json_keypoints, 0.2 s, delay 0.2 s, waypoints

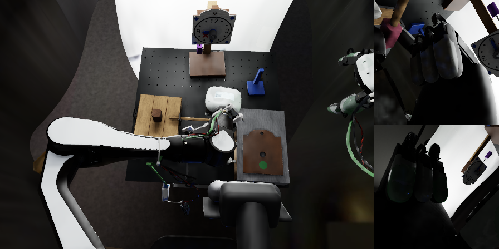R 457 -279 234, 39 53 -76, -92 18 -35, 96, tips 36 132 69, 38 10 82, 23 76 1, 39 72 -12, 53 71 -25. L 405 -24 82, 1 -59 -81, 100 0 0, 17, tips 34 -93 74, 36 -54 81, 15 -76 10, 30 -76 -4, 44 -76 -15. Camera 114 81 784, 36 2 -93, 6 -100 0
{"right": {"points": [410.0, -342.5, 325.1, 510.0, -289.9, 254.3, 403.2, -268.9, 214.2], "thumb": [35.7, 132.2, 68.8], "index": [38.2, 9.6, 81.8], "middle": [23.1, 75.7, 0.5], "ring": [38.8, 72.2, -11.8], "little": [53.3, 71.1, -24.9]}, "left": {"points": [404.5, 46.6, 178.5, 423.7, -24.2, 81.7, 386.8, -24.3, 81.6], "thumb": [33.9, -93.1, 73.6], "index": [36.0, -53.9, 80.9], "middle": [14.8, -76.4, 9.9], "ring": [30.5, -76.2, -3.8], "little": [43.9, -76.4, -14.8]}}

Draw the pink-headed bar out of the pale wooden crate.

{"right": {"points": [410.2, -340.8, 326.3, 510.0, -289.6, 254.2, 403.1, -268.8, 214.4]}, "left": {"points": [402.7, 38.2, 181.2, 414.4, -33.0, 84.7, 394.4, -33.4, 84.7], "thumb": [33.9, -93.2, 73.6], "index": [36.0, -54.1, 80.8]}}
